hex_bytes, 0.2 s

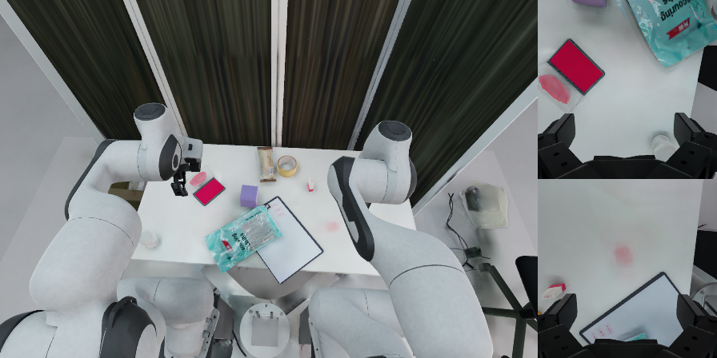R 266 811 402, 0 100 1, -5 1 -100, 85. L -275 817 461, 0 100 0, 3 0 -100, 85. Camera 1120, -1 87 50, 100 1 0

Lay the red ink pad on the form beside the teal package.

9147A88038008008000057CC6E08D17AA81773F03A
